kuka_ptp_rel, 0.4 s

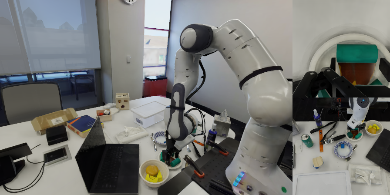R joints 1 44 0 -146 -9 181 7, 337 23 21, -17 0 -99, -2 100 0, 76. Camera -69 565 673, 73 -58 -36, -61 -79 3

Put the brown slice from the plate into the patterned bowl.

PTP_REL {A1 0.54, A2 0.35, A3 -0.28, A4 0.16, A5 0.17, A6 0.06, A7 0.22}
GRIP(75.7)
